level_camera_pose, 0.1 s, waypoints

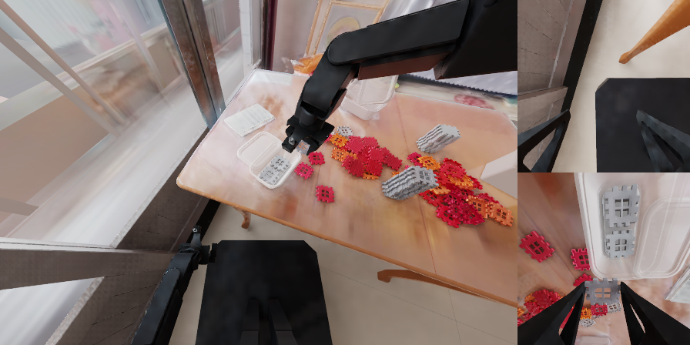R 129 340 287, 0 100 1, -75 -1 67, 52. L -241 716 33, 0 95 30, 100 0 -1, 99. Base. Camera 422, 0 86 50, 100 0 0
R532585322500600501425499567052 L440679258500595530600500499099 B500500500

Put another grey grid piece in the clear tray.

R521585318501600502422500563044 B500500501
